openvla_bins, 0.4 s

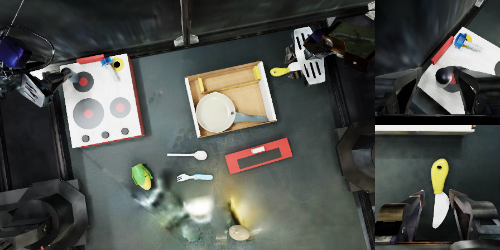R 304 -168 748, 0 8 100, -22 -97 8, 34. L -322 -144 633, 46 -48 75, 75 66 -4, 45. Camera 767, 0 -7 -100

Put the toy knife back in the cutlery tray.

128 128 138 128 128 128 136 128 129 147 129 128 127 181
